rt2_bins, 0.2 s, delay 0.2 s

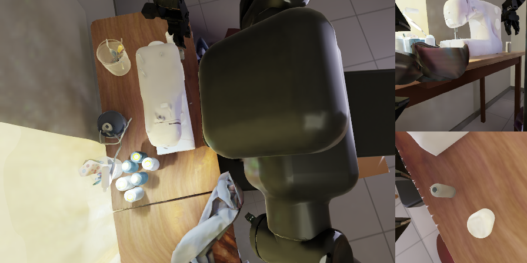R 197 -446 127, -20 9 -98, -39 -92 0, 49. L -34 306 28, 68 -71 -16, -8 15 -99, 82. Camera 169 74 942, -1 -15 -99, -100 5 0

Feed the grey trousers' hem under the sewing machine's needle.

0 128 128 128 128 128 128 137 136 121 124 127 114 126 77
